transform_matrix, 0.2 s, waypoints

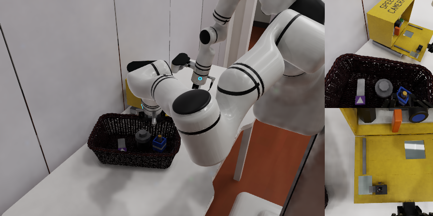R 339 -89 49, 18 1 -98, 8 -100 0, 20. L 344 184 168, 33 -48 -81, -82 -57 1, 25. Camera -50 783 731, 42 -70 -58, -86 -51 0
right matrix: 0.979 0.084 0.184 0.339 0.083 -0.996 0.013 -0.089 0.184 0.003 -0.983 0.049; gripper: 0.020
left matrix: 0.465 -0.822 0.328 0.344 -0.666 -0.569 -0.482 0.184 0.583 0.006 -0.812 0.168; gripper: 0.025

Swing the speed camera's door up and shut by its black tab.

right matrix: 0.943 0.083 0.322 0.338 0.079 -0.997 0.024 -0.089 0.323 0.003 -0.946 0.071; gripper: 0.000
left matrix: 0.465 -0.822 0.328 0.344 -0.666 -0.569 -0.482 0.184 0.583 0.005 -0.812 0.168
